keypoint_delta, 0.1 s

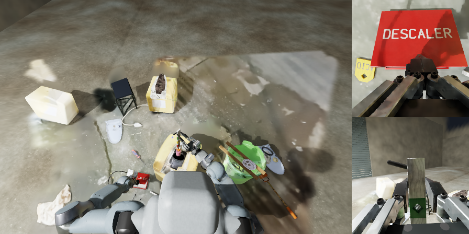R 19 825 514, -69 -20 70, 71 0 70, 26. L -335 1377 390, 4 95 31, 99 1 -17, 0. Camera 1475, 0 79 62, 100 1 0

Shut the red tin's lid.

R500500500518500518481500482 L496531485506501492497502493
